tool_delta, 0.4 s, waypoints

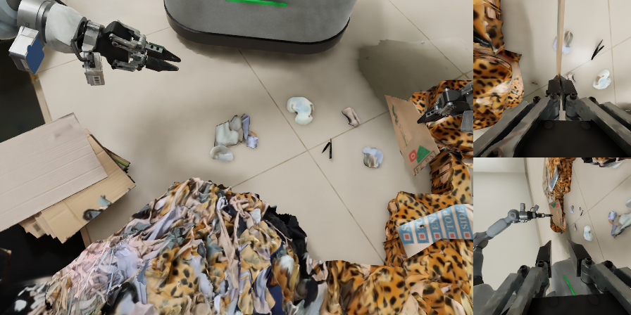R -106 445 393, 95 30 -10, -30 95 3, 25. L 451 602 371, -24 97 11, -97 -24 -2, 3. Camera 752, 2 91 41, 100 -3 0

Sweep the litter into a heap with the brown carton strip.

R499500499500499500501 L500486538527501496497
